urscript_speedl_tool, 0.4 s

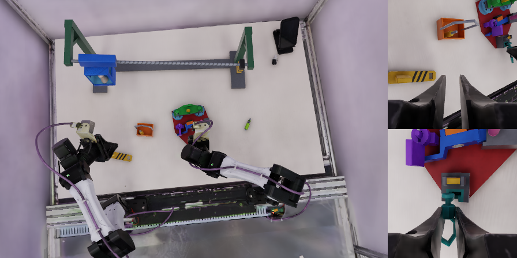R 9 1330 182, -26 75 60, 97 20 17, 17. L -289 1205 171, 42 61 67, 87 -48 -11, 17. Camera 1391, 1 98 19, 100 -1 0

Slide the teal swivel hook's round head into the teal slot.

speedl(in_tool([0.000, -0.001, 0.000, 0.00, 0.01, -0.01]), a=5) # right
rq_move(255) # right
speedl(in_tool([0.000, 0.000, 0.000, 0.00, 0.00, 0.00]), a=5) # left
rq_move(204) # left
